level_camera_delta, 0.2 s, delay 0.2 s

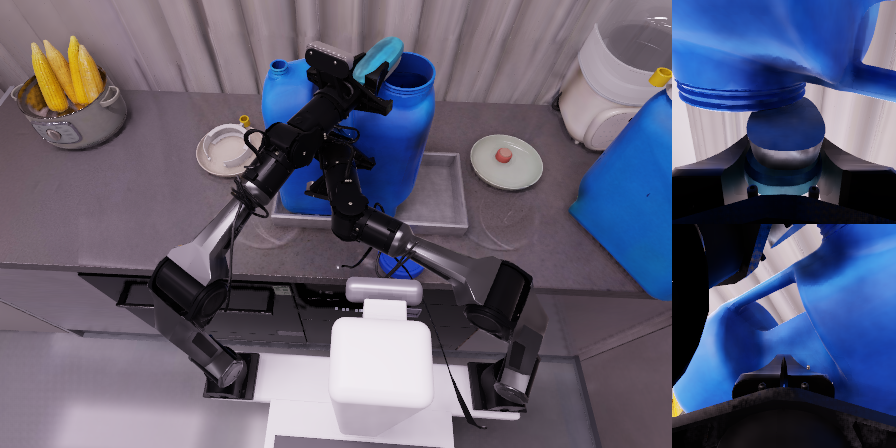R -14 539 552, -14 8 99, 85 53 8, 0. L 58 425 581, 60 -5 80, -80 3 60, 40. Camera 857, -1 85 52, 100 1 0

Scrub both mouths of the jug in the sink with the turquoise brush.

R499516502497502497500 L518516481504505504460
